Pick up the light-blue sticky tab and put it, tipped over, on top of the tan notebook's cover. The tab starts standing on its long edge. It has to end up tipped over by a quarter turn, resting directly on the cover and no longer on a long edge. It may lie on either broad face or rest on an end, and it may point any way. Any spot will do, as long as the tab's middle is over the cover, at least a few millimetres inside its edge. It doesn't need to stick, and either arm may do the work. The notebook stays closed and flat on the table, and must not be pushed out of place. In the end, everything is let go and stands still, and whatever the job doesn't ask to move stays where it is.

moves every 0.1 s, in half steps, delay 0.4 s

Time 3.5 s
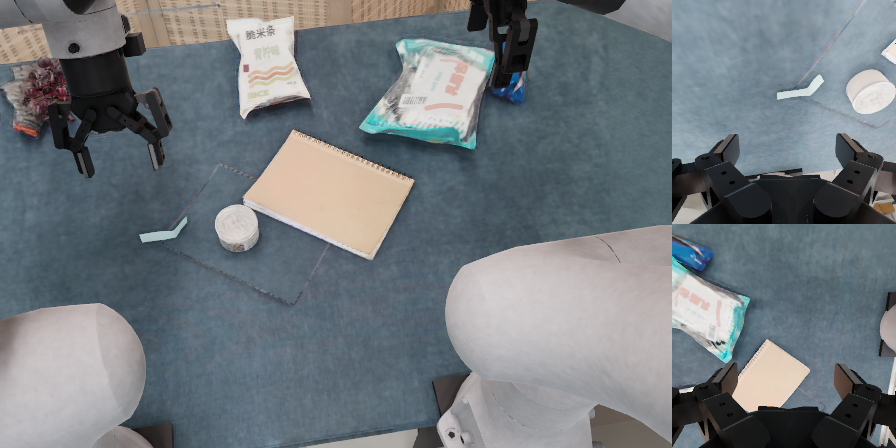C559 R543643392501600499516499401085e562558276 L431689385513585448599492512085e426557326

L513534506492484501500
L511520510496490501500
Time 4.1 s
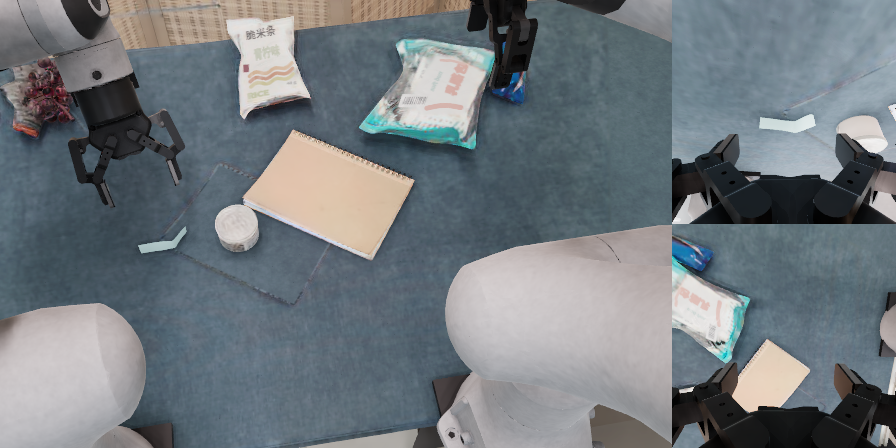C559 R543643392501600499516499401085e562558276 L435702385526577441591500541085e421566339

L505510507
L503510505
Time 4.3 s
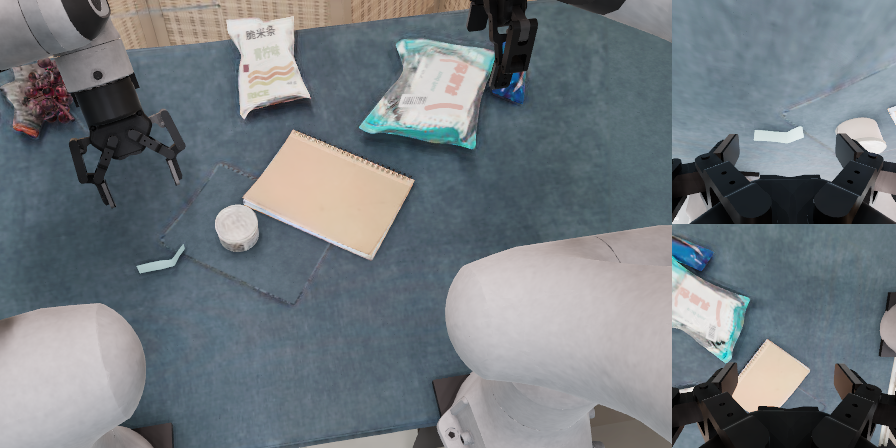C559 R543643392501600499516499401085e562558276 L435702385526577442591500541085e421566340

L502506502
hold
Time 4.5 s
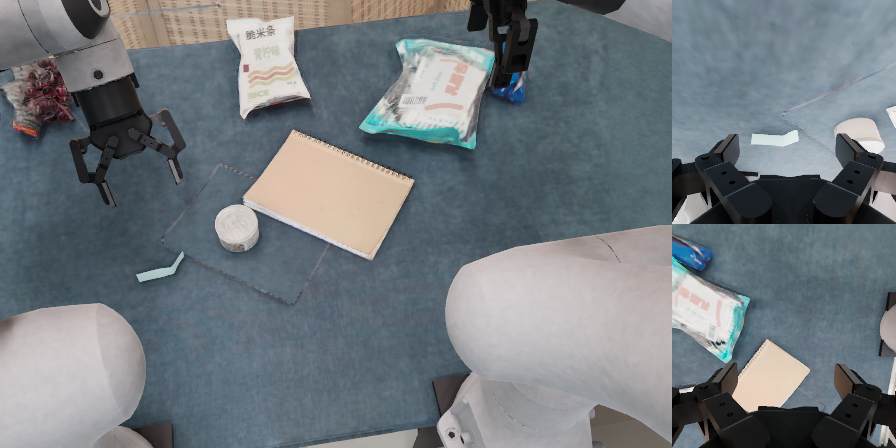C559 R543643392501600499516499401085e562558276 L435702385527577442591500542085e421566340

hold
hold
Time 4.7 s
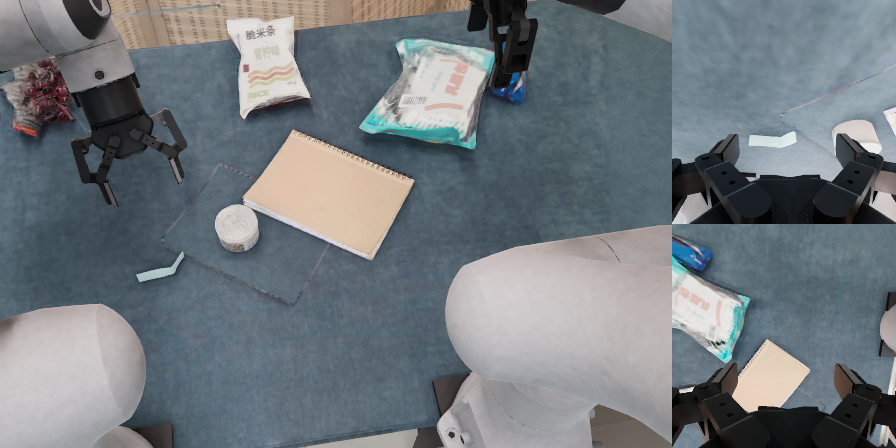C559 R543643392501600499516499401085e562558276 L435703386527577442590500543085e421566340

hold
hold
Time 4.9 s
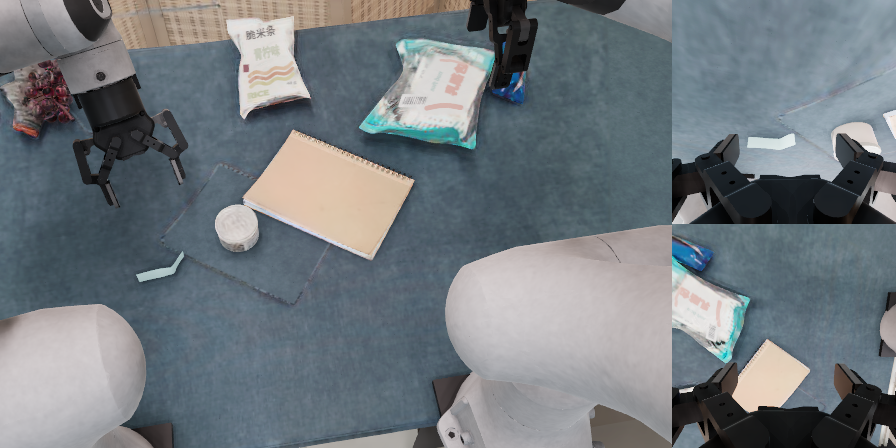C559 R543643392501600499516499401085e562558276 L436703386528577442590500543085e421567341

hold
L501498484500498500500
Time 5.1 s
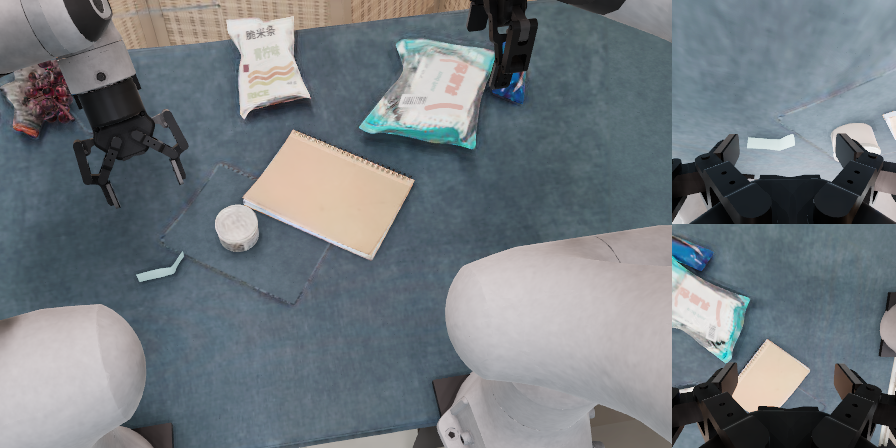C559 R543643392501600499516499401085e562558276 L436703386528577442590500543085e421567341

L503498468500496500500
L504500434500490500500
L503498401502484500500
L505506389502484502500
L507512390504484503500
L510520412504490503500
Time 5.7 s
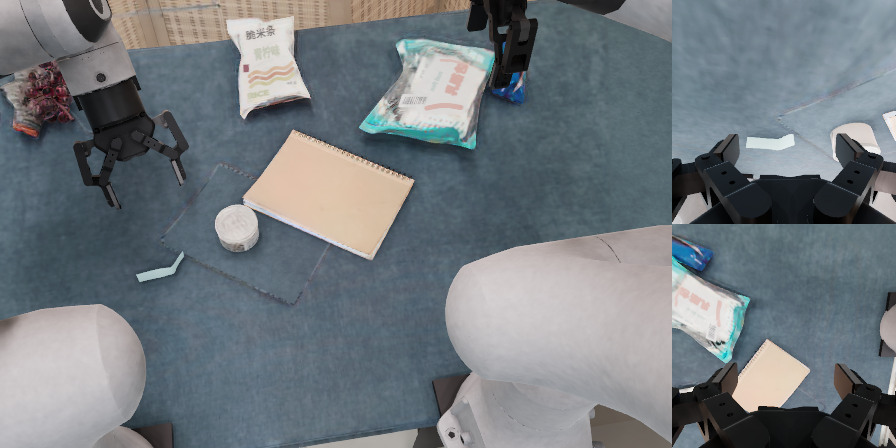C559 R543643392501600499516499401085e562558276 L436704385529576442590500544085e421567341

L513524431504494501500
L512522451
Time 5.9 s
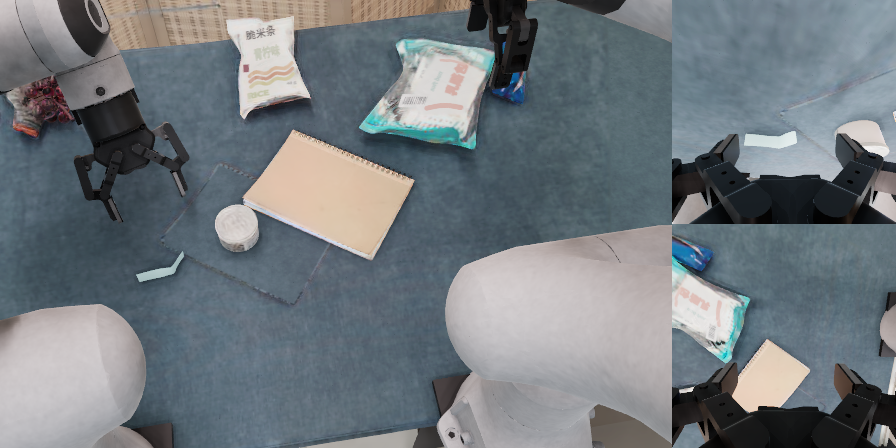C559 R543643392501600499516499401085e562558276 L437705380531576443588500548085e421565339

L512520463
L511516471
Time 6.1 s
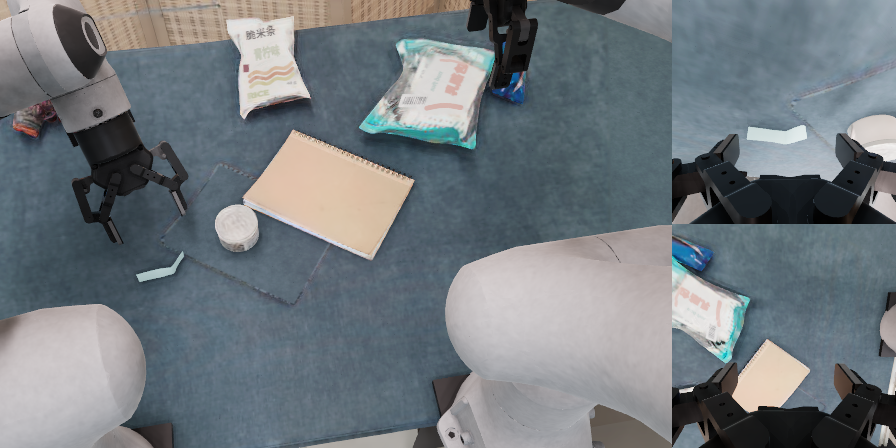C559 R543643392501600499516499401085e562558276 L438707373533576444586501552085e422564336

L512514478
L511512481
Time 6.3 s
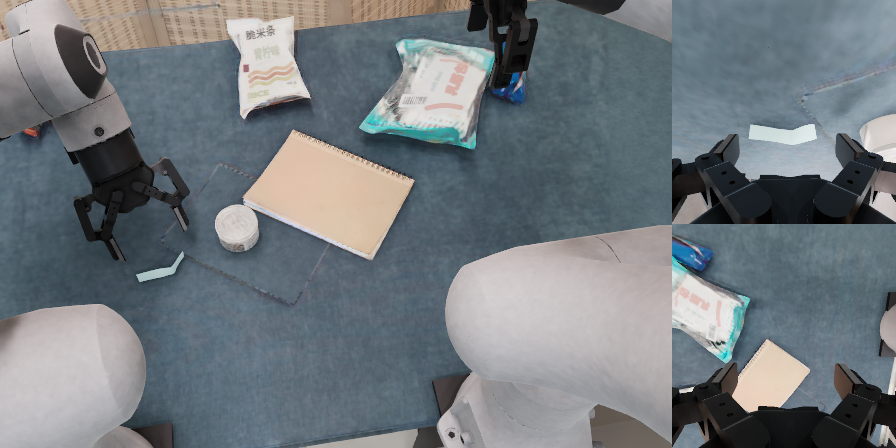C559 R543643392501600499516499401085e562558276 L439709368534576444584502554085e422563335

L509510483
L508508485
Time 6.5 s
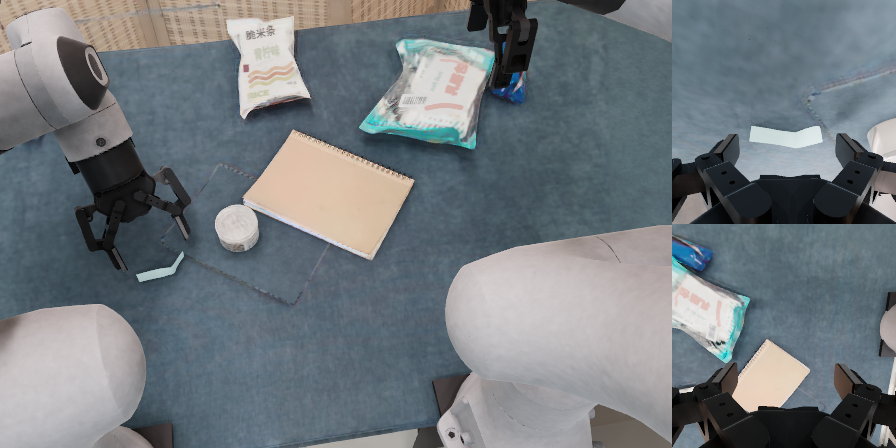C559 R543643392501600499516499401085e562558276 L439711366534576445584502555085e422563335

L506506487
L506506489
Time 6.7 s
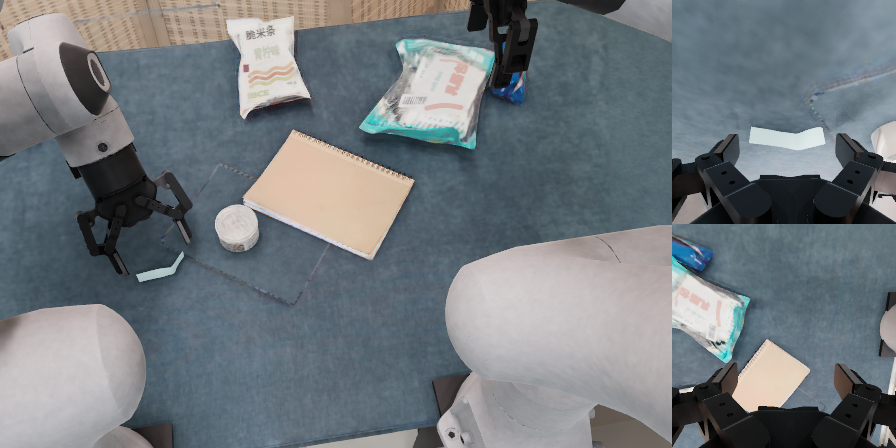C559 R543643392501600499516499401085e562558276 L440712365534577445584502555085e422563335

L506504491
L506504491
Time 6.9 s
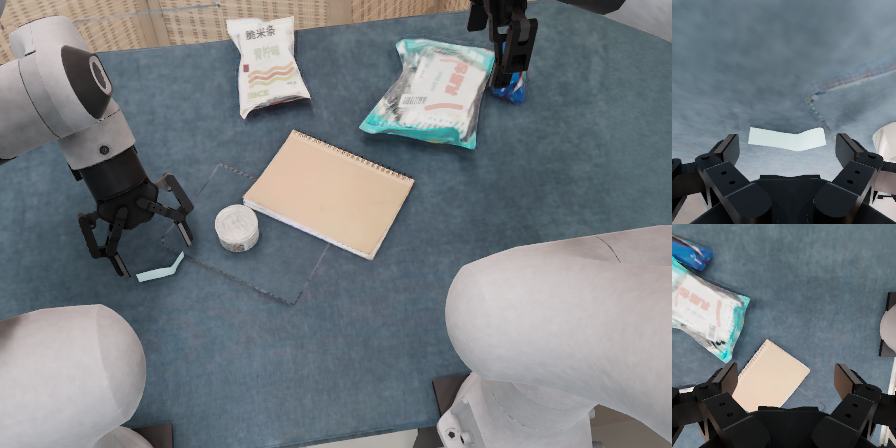C559 R543643392501600499516499401085e562558276 L440712364534577445584502555085e423563335

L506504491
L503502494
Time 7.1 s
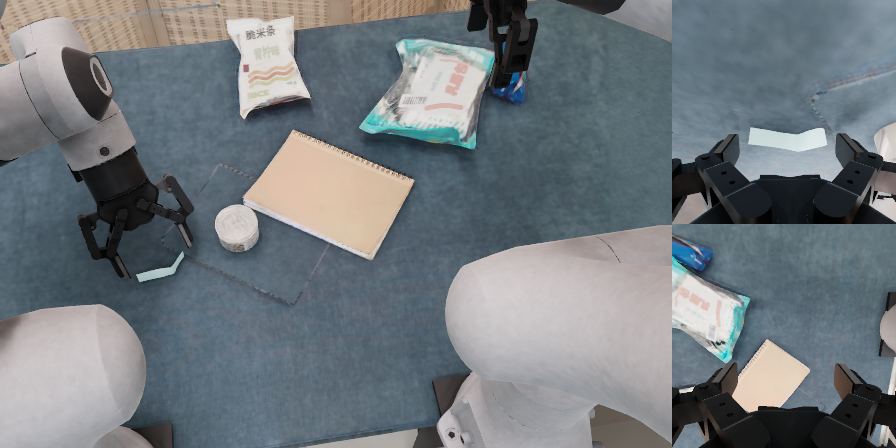C559 R543643392501600499516499401085e562558276 L440712364534577445584502555085e423563335

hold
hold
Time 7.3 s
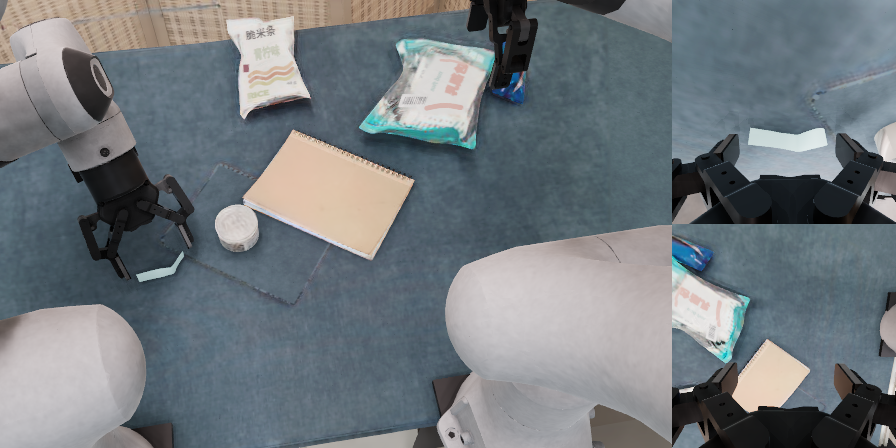C559 R543643392501600499516499401085e562558276 L440713364534577445584502554085e423563335

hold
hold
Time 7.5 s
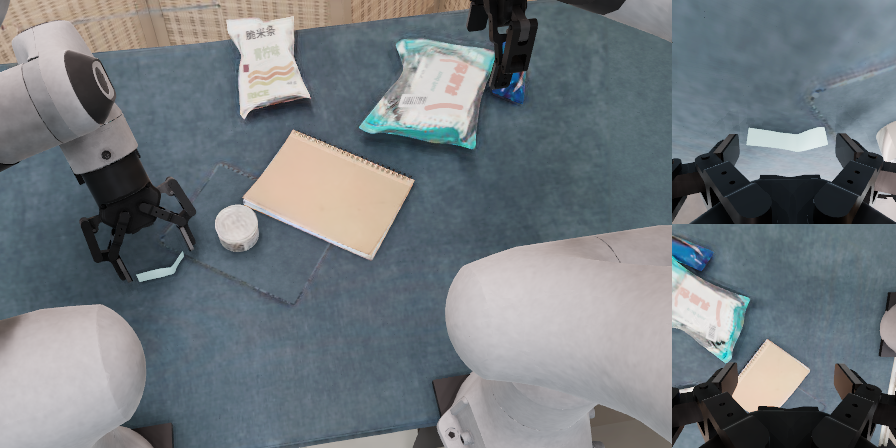C559 R543643392501600499516499401085e562558276 L441713363534577445584501554085e423563335

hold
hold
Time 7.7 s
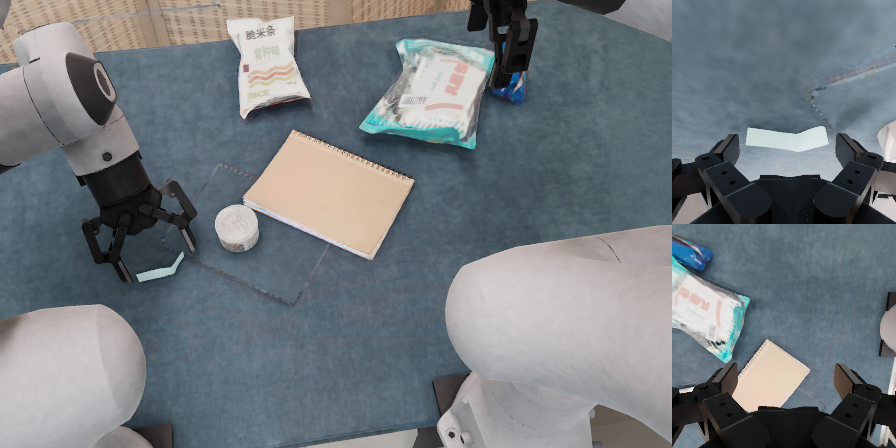C559 R543643392501600499516499401085e562558276 L441713363534577445585501553085e423563335

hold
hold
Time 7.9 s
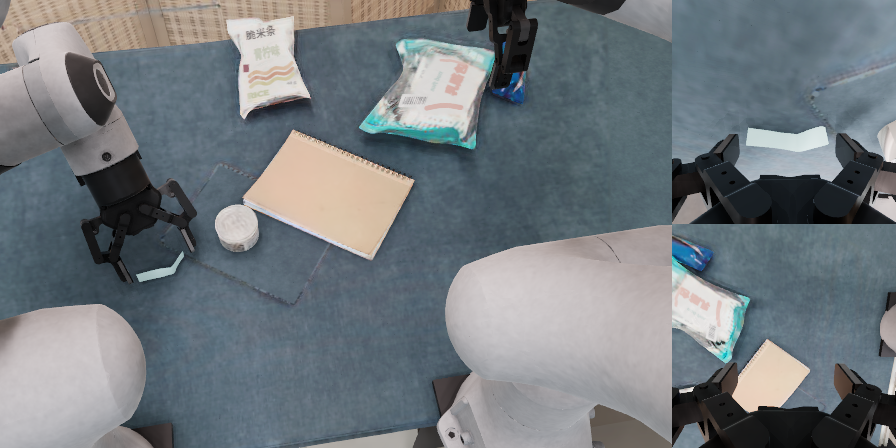C559 R543643392501600499516499401085e562558276 L441713363534577446585500553085e423563335

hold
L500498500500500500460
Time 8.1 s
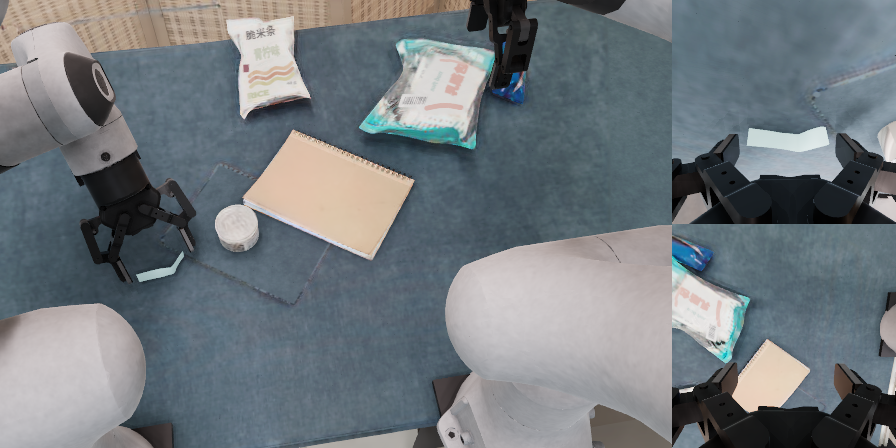C559 R543643392501600499516499401085e562558276 L441713363534577446585500553085e422563335

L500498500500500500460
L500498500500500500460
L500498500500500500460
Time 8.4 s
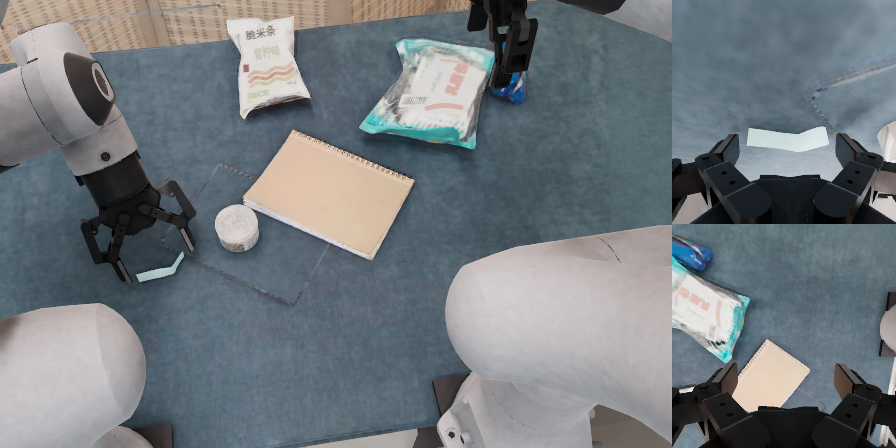C559 R543643392501600499516499401085e562558276 L441713363534577446585500553085e422563335

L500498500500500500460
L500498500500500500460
